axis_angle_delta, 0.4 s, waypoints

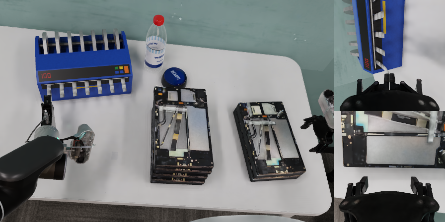R 420 -366 95, -1 20 -98, 100 6 0, 70. L 514 381 97, 87 11 -49, -48 -6 -87, 1. Camera -4 206 932, 52 -15 -84, -7 -99 13

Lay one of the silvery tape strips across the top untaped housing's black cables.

right position: 0.0 0.0 0.0; gripper: 7.0
left position: -3.6 -6.3 4.1; rotation: 0.04 0.09 -1.00 18.1; gripper: 0.0
